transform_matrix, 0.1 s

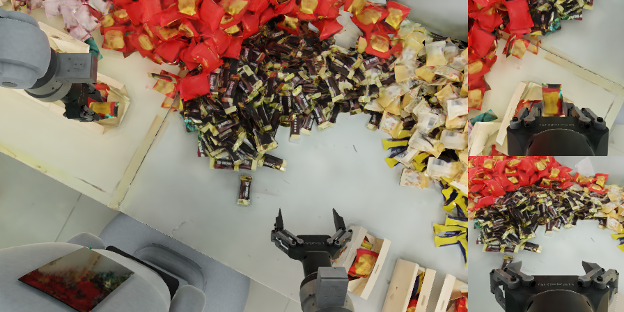R 296 -231 122, 64 32 -70, 45 -89 0, 101. L 293 232 111, 4 -11 -99, -90 -44 1, 36. Camera 211 -116 960, 14 7 -99, 44 -90 0
right matrix: 0.622 0.447 0.643 0.296 0.311 -0.894 0.322 -0.231 0.719 0.000 -0.696 0.122; gripper: 0.101
left matrix: 0.438 -0.898 0.037 0.293 -0.892 -0.440 -0.105 0.232 0.111 0.013 -0.994 0.111; gripper: 0.036

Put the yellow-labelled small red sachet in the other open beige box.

right matrix: 0.593 0.524 0.612 0.299 0.364 -0.852 0.377 -0.200 0.718 -0.001 -0.696 0.123
left matrix: 0.397 -0.917 0.041 0.300 -0.913 -0.399 -0.089 0.264 0.098 -0.003 -0.995 0.112; gripper: 0.030
